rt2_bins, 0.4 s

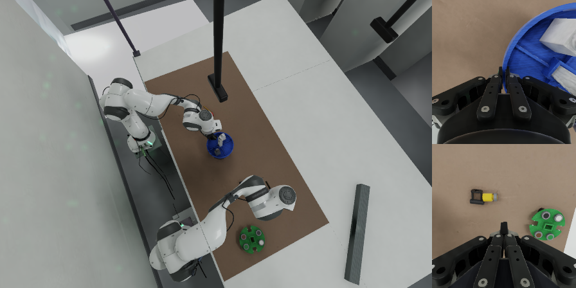R 539 -402 338, 1 1 -100, 0 -100 -1, 0. L 430 117 120, 1 -5 -100, 53 -85 5, 7. Camera 273 -331 1453, 13 28 -95, 91 -42 0

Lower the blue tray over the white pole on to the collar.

0 128 128 128 128 128 128 254 128 128 124 129 128 127 255
